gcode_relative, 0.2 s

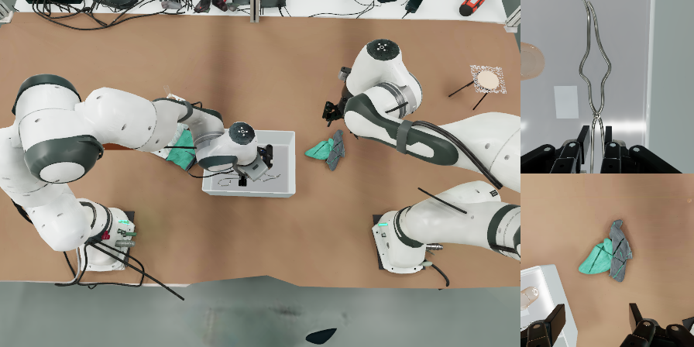R 290 -271 263, 0 0 -100, -28 -96 0, 71. L 191 41 52, -2 1 -100, -100 3 2, 17. Camera -180 -6 1162, 32 -1 -95, 1 -100 2

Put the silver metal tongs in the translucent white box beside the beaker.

T1 G91 G1 X0.0 Y0.0 Z0.0 A0.0 B0.0 C0.0 S72.4
T2 G91 G1 X0.0 Y-0.1 Z-19.8 A0.0 B0.0 C0.0 S0.0
